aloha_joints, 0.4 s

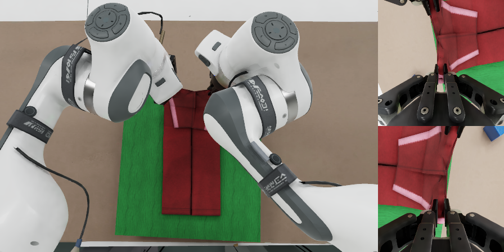R joints 13 22 14 -85 3 113 -69, 614 -69 199, 1 20 -98, 100 9 3, 12. L joints -36 27 6 -77 -15 108 80, 623 42 198, -1 -20 -98, -98 22 -4, 12. Camera 431 -11 863, 12 1 -99, 0 -100 -1
[-0.631, 0.468, 0.109, -1.341, -0.256, 1.888, 1.389, 0.13, 0.225, 0.386, 0.243, -1.480, 0.057, 1.972, -1.207, 0.13]

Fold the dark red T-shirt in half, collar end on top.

[-0.821, -0.080, 0.106, -1.930, 0.071, 2.187, 1.050, 0.00, 0.311, -0.126, 0.265, -1.976, -0.086, 2.190, -1.004, 0.00]
